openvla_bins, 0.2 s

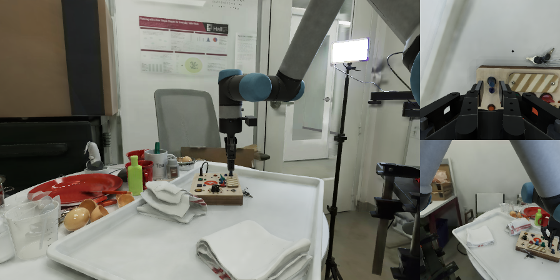R 70 79 832, 2 98 19, -1 19 -98, 24. Camera 296, 0 -99 -17

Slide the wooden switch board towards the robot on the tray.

128 118 126 128 128 128 71
